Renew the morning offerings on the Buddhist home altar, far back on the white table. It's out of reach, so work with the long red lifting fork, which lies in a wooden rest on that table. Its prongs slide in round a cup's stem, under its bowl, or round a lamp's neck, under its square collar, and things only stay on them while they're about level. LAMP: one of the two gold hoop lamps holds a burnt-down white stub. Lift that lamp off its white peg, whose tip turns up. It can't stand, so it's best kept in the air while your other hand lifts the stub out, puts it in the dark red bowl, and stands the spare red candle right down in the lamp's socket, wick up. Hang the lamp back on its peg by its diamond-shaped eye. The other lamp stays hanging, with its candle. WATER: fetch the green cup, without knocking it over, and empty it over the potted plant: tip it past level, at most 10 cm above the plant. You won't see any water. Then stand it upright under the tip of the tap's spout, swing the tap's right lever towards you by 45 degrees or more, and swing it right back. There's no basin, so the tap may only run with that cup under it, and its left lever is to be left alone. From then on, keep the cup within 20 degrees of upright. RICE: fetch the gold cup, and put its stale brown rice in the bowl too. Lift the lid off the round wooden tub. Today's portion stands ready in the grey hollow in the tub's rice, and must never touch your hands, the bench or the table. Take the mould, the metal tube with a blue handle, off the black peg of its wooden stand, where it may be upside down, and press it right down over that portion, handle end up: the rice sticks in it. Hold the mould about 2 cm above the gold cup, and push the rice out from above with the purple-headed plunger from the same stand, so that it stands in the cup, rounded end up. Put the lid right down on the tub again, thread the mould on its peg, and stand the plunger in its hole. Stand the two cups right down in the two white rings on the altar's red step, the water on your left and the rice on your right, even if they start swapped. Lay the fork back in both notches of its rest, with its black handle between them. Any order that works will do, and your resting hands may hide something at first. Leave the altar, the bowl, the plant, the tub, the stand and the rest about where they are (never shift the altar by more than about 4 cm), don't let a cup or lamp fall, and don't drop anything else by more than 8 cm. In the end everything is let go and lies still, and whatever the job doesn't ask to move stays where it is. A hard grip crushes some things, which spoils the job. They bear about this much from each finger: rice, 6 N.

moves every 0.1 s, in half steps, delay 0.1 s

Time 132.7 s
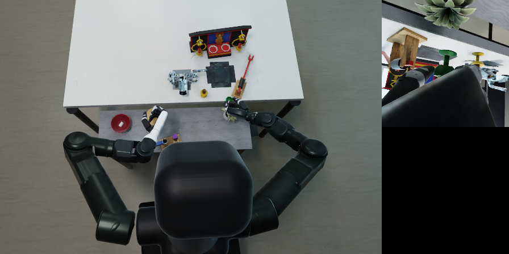C573 R545782367470554579410513457031e607727290 L456764348463549579593512536034e400725297

R519522471494494499490
R518510481499494498490
R516506485
R516504487500496500490e509516477
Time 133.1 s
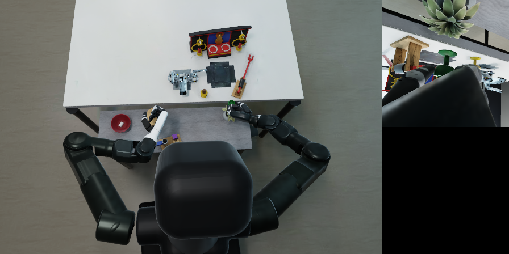C573 R548784363468556576412512454031e609728287 L456764348463549579593512536034e400725297

R515506486e508520476
R517518479496498498490
R511524476495496496490
R508510490491510515490
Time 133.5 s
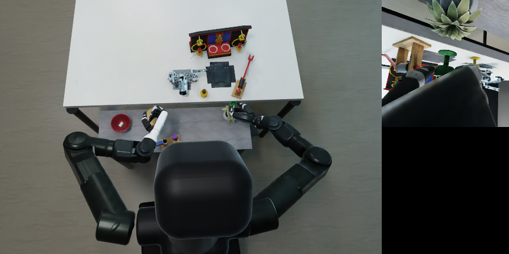C573 R550785361466557575413512452031e610731284 L456764348463549579593512536034e400725297

R502504496486524530490e498540468
R503510493476540554490e493564449
R497528478463550572490
R493542471459554577490
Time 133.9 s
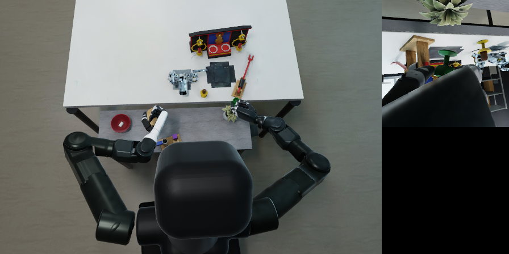C573 R552781364467554577406475477031e610738278 L456764348463549579593512536034e400725297

R489536472459556577490
R488528474460556578490e461592425
R485524477463556579490e447598422
R480538470460556581490
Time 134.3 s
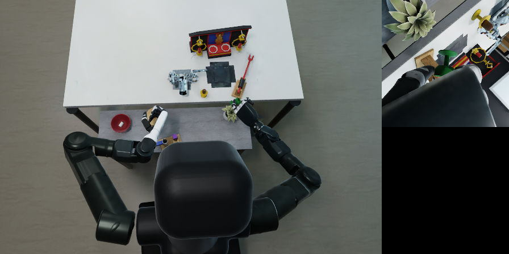C573 R554780365469555578433429523031e604752267 L456764348463549579593512536034e400725297

R472540468461554583490
R477520479465558582490
R477516484465558582490e381590446
R475510488466558584490e359586456
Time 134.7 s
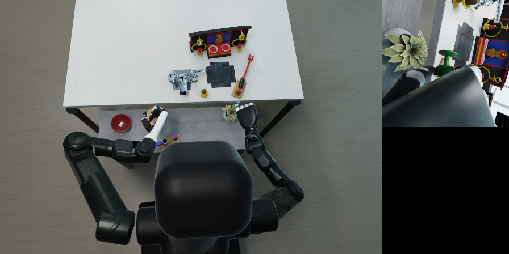C573 R555783363470557577494419558031e590766258 L456764348463549579593512536034e400725297

R463518484464556588490
R457518485470544572490
R468502495482534553490e365538498
R475500498491518530490
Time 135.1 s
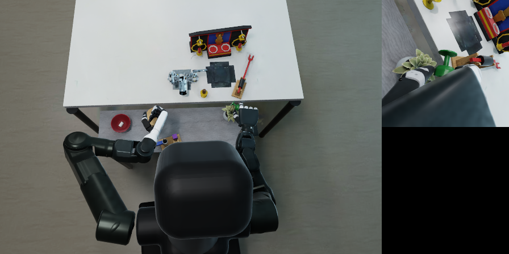C573 R556785361470559575548442565031e570776255 L456764348463549579593512536034e400725297

R463502498498504516490
R478502500
R496500501
hold
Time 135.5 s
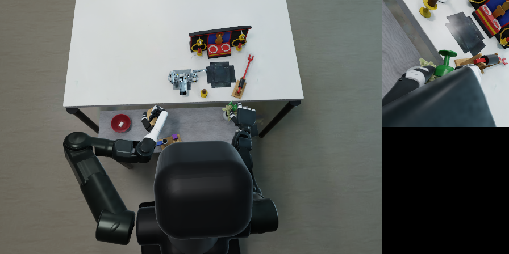C573 R551786360467558575553446566030e562778254 L456764348463549579593512536034e400725297

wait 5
R502500499507488486490
R500500500514476470490
R508506497522458443490e558490479
R518512495528448426490e585480480
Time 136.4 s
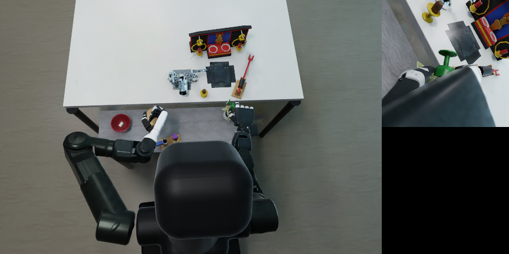C573 R548783362465555576529429564030e568777254 L456764348463549579593512536034e400725297

R518518491530444421490
R524518494529444417490
R532510498531444415490
R534504501532444417490
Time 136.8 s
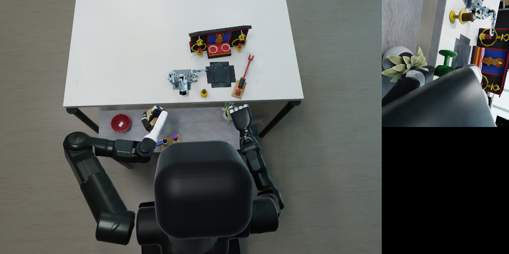C573 R547786360465556575463418544030e584771254 L456764348463549579593512536034e400725297

R533496507535444418490
R531494511535444418490
R528490513535444418490
R527484516537444418490
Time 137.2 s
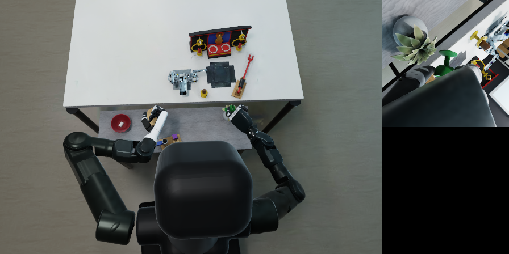C573 R547788358465558574414448500030e599759262 L456764348463549579593512536034e400725297

R526478519540444422490
R524476522540444422490
R520474523533456438490
R516470525527466454490
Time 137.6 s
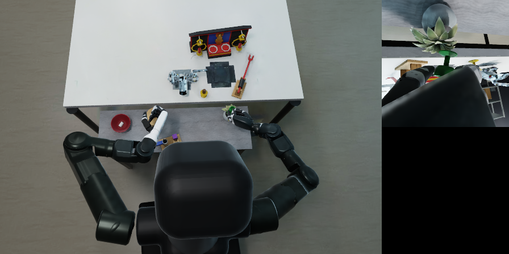C573 R549789358466558574409500458030e606747272 L456764348463549579593512536034e400725297

R496474524515496476490e514458532
R476482523506520491490e506478520
R457482518503532498490
R443488516503536501490
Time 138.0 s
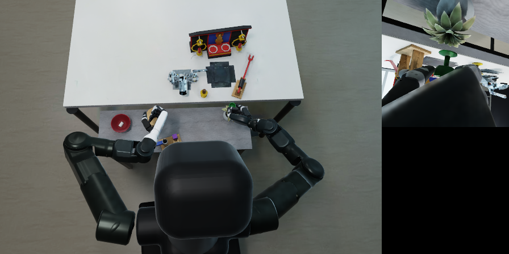C573 R547786363480557580407515466030e606744278 L456764348463549579593512536034e400725297

R428498504501536504490
R421504499499534506490e449536528
R415508498498534504490e439534538
R420498509501534502490
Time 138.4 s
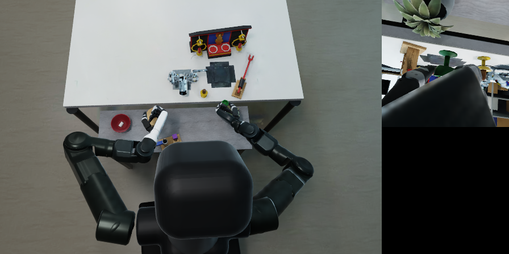C573 R537789363504558581402516493030e598749282 L456764348463549579593512536034e400725297

R417484519505536504490
R415494513501534502490e411506575
R417484519503534501490e397508569
R417476526507536503490
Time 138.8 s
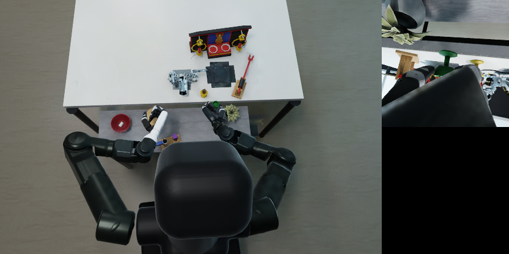C573 R527789366527557577404517521030e583753291 L456764348463549579593512536034e400725297

R412484519505536504490
R406498509501536504490
R407500508501534504490e363504535
R408498505500532507490e366492533
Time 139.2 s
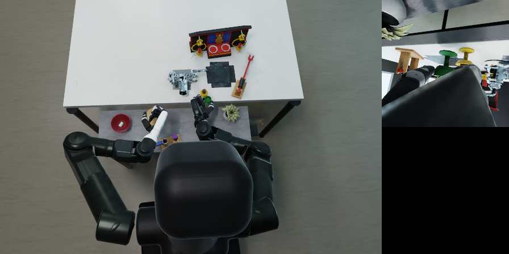C573 R516788369548556568414516548030e562756298 L456764348463549579593512536034e400725297

R433488508503520505490
R444492510502512503490
R457506507499510503490
R467508505500512500490e447484511
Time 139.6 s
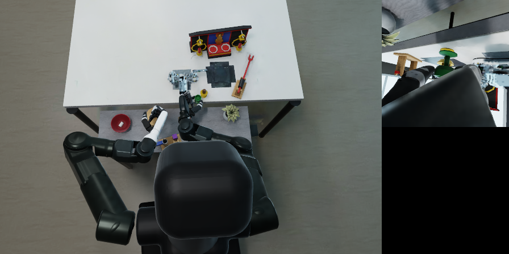C573 R507788371555556562420515558030e546754301 L456764348463549579593512536034e400725297

R469506504e463484512
R475502509501500502490
R482504509
R489510505
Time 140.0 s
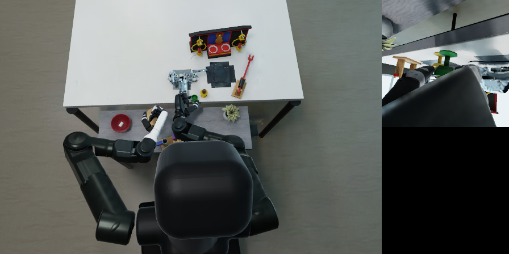C573 R503790373557556561421514560030e540753302 L456764348463549579593512536034e400725297

R488512503
R488512503
R489508502
R494504502
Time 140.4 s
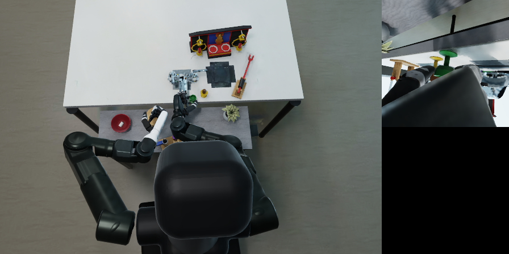C573 R501792373557556560421515560030e538753302 L456764348463549579593512536034e400725297

R496500501
hold
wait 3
R493502504502500503490 L476480496
R484500508502500506490 L453462495
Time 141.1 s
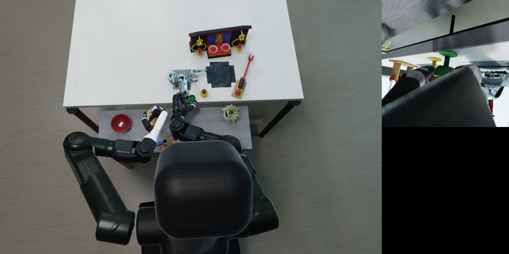C573 R501792374556556561421513560030e536753302 L455764347463549579592512536034e398723296

R483500506 L456464498500500500500
R478498507 L460464500
R479500509 L461466499
R479498509 L463464498
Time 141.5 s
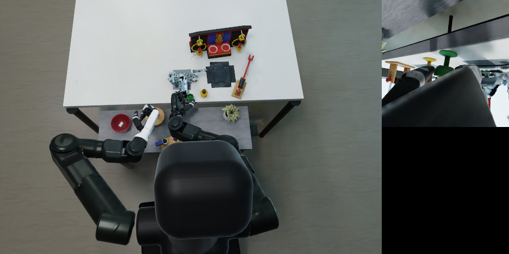C573 R498792375555557561421512560030e533752302 L447758346463550579593513535034e391716293

R483498504 L469474501
R478500507 L488486500
R476500511 L497496499
R477498508
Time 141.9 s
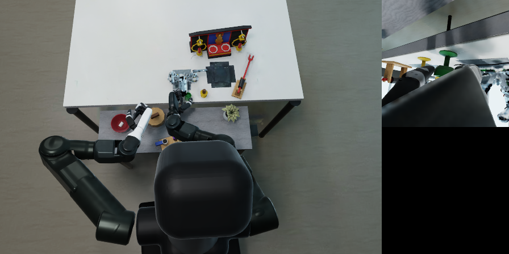C573 R495792377555557561421512560030e529750302 L442754347461549578592513537034e388712290

R477498505
R480500506 L504498499
R482500505 L504498499
R482498505
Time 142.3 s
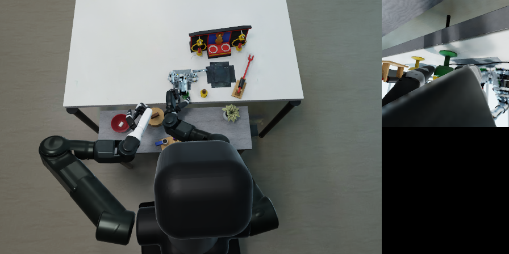C573 R492792378555557561421512560030e525749302 L442754346462549578592513537034e388712290

R483504504 Le501488504
R488508503 Le501488504
R492508498e492492503
R493504497
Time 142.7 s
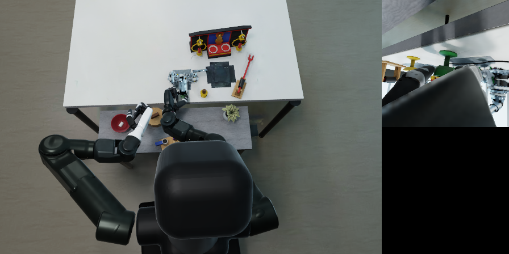C573 R490792380555556562421511560030e522747302 L442753347462549579592512537034e388711291

R497502499499500503533
R500502500499500503533
R502504499498500501520
R503504498497500499505
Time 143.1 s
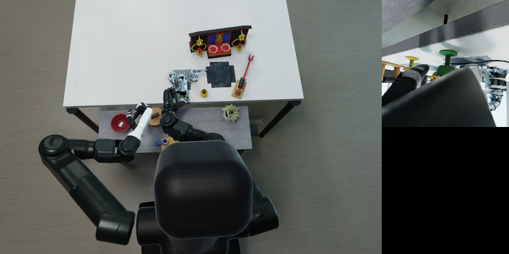C573 R489792380554557562421511560049e521746302 L442754347462549579592512536034e388711291

R501504497
hold
hold
hold
hold
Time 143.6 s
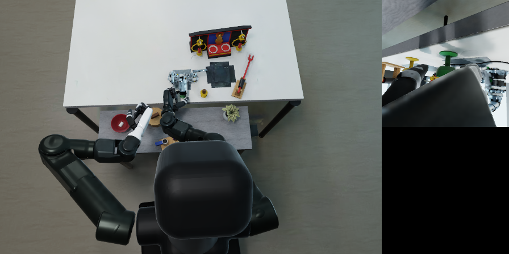C573 R489792379554557562421511560049e522746302 L442754347462549579592512536034e388711291

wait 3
R488482486
R478466469
R469454463501502504491
R467452464501502504491
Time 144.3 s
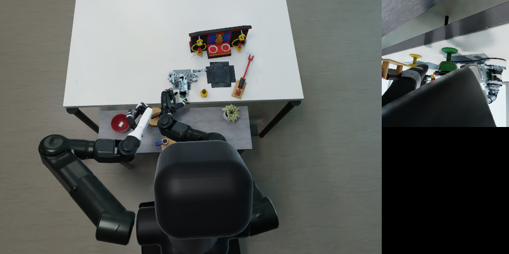C573 R486788374555558561421511560049e523747303 L442754347462549579592512536034e388711291

R484456482500506514500
R500460500499508524500
R521462515499514532500
R536462522499518534500
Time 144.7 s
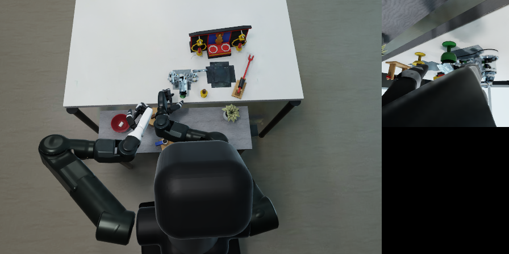C573 R484781371548567556423502564047e526746304 L442754347462549579592512536034e388711291

R541464523499518534500
R540468521500518536500
R539472523500518536500
R539474523498518537500
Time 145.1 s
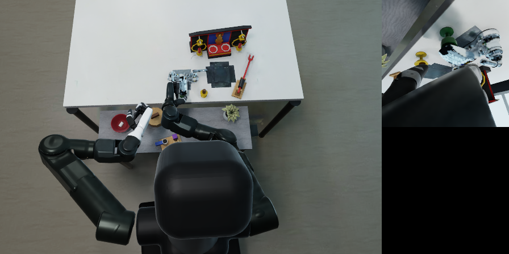C573 R490774375536579550433484572047e533746307 L442754347462549579592512536034e388711291

R538478521497518535500
R538480521497518535500
R536484519498516537500
R536484519498516537500
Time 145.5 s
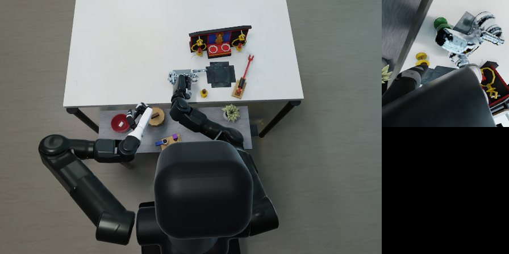C573 R496770379519588544447471580047e539746307 L442754347462549579592512536034e388711291

R539488520497518535500
R539490520497518535500
R536492519497518535500e516518487
R538494518497518535500e512520485
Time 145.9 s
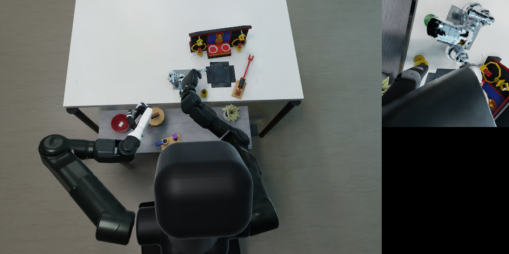C573 R502766383500591541466462586047e544748307 L442754347462549579592512536034e388711291

R530500514497516535500
R527502511495516537500
R533500514495518537500
R537498516496518534500
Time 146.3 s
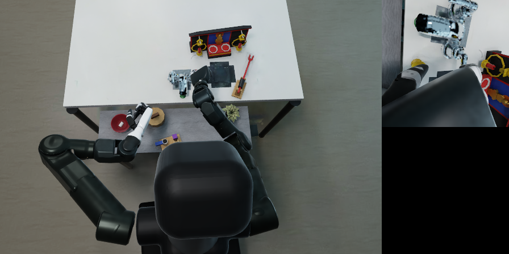C573 R508765386481590539485458589047e546751305 L442754347462549579592512536034e388711291

R535500518496518534500
R535502518495518537500e495516484
R535506518495518537500e489518483
R524514511494516535500
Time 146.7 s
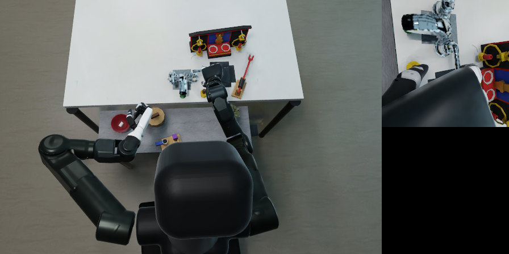C573 R517763391464583542508458590047e548753303 L442754347462549579592512536034e388711291

R515518509494514535500
R525514512495516537500
R528516513492518536500
R528518513492518536500e485508491
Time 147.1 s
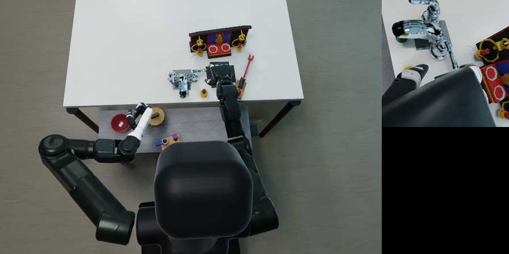C573 R520765393448573543526465590047e547755301 L442754347462549579592512536034e388711291

R526520514495516537500e480508491
R512524511495512537500
R509530511494512535500
R520528513494514535500
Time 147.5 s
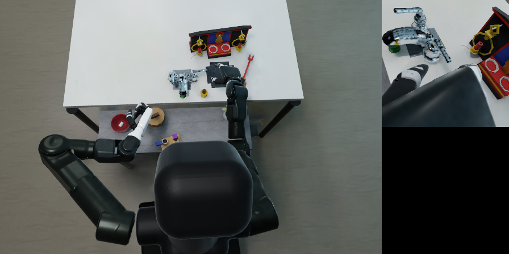C573 R526768397435559548543477587047e546756300 L442754347462549579592512536034e388711291

R510526515494510528500
R499526517496508519500
R485520517498504511500
R478512514
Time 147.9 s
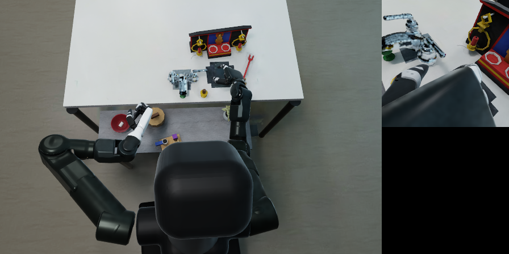C573 R529773399431550551552486584047e545756300 L442754347462549579592512536034e388711291

R474504512
R478502510
R479504509e478490507
R481506508e478490507
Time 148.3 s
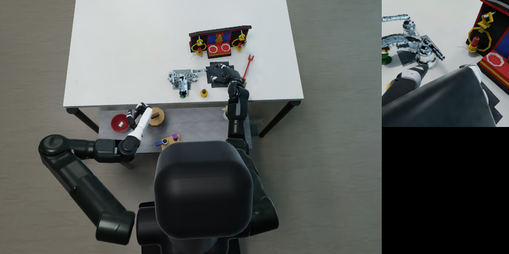C573 R526775401430550551552487584047e544754301 L442754347462549579592512536034e388711291

R475504509
R478502507
R486500504
R492498503
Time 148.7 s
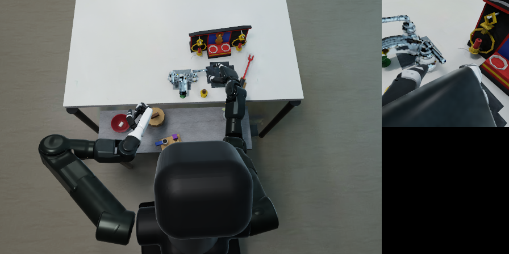C573 R523775402430550551552487585047e542753302 L442754347462549579592512536034e388711291

R496500501
R496500501
R496500501
hold
hold
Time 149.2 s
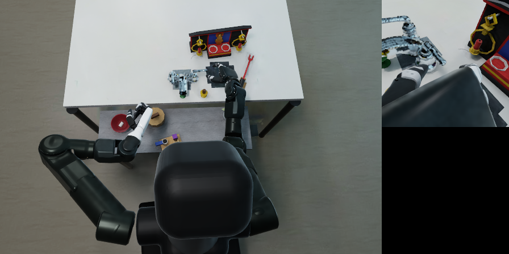C573 R523775402430550551552487585047e541753303 L442754347462549579592512536034e388711291

hold
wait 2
R487512509
R472520519
R461524521
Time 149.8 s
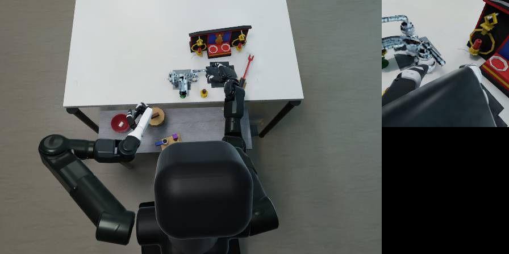C573 R521778404430550551552487584047e540751304 L442754347462549579592512536034e388711291

R460518523
R475506516
R488496508
R498492504503498501460
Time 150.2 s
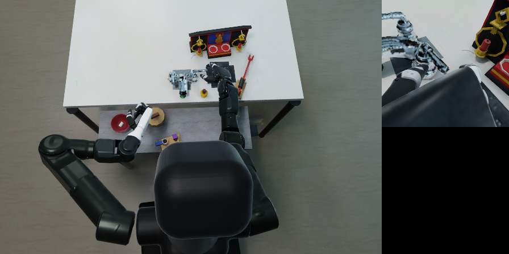C573 R516781407430550551552487585047e539748306 L442754347462549579592512536034e388711291

R501496502502498499460
R504498502502500499486
R506490506
R506490506
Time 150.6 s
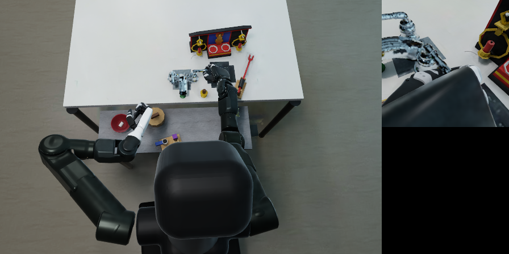C573 R515782406429551549550488586000e538749305 L442754347462549579592512536034e388711291

R506492506
R505496485500504500500
R506498465500506500500
R494500454501508502500
R482504450501506502500
R477508465
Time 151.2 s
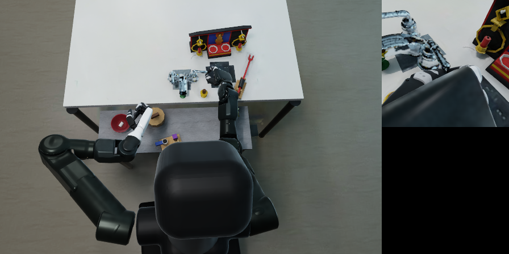C573 R518779401434551555556485581000e536755300 L442754347462549579592512536034e388711291

R464516466
R458516465495498503500
R454516463493498504500
R456518469493496504500
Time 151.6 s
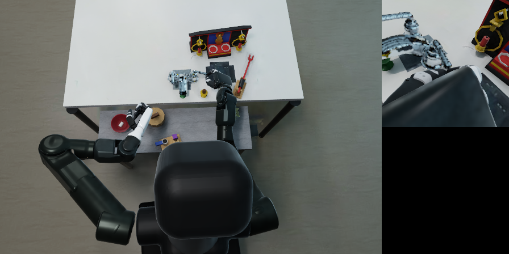C573 R518779397436550558559484579000e534758295 L442754347462549579592512536034e388711291

R455516475495494503500
R451516477495494503500
R449514476495494503500e461502485
R444514477495494503500e459500484
